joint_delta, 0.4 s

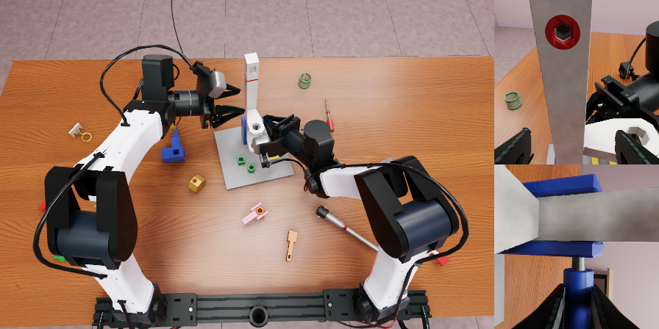R joints 20 116 47 53 -18 -87, 460 -35 114, 76 59 -26, 28 5 96, 17. L joints -6 114 81 -7 69 38, 447 45 227, 18 -96 -23, -98 -18 -1, 54. Camera 58 35 795, 37 -1 -93, -2 -100 1

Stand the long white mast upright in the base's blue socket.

R509507500493519500483 L503495498489480499501
